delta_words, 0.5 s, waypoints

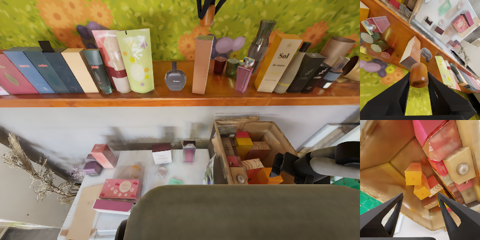R 328 435 151, 0 100 2, -81 -2 59, 78. L 70 60 439, -13 97 22, -83 2 -56, 36. Base. Camera 671, 0 72 69, 100 0 0

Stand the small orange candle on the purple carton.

R right 13 down 22 near 4 tipaway 0 open 1 L right 13 up 2 away 9 cw 2 close 6 B500500500
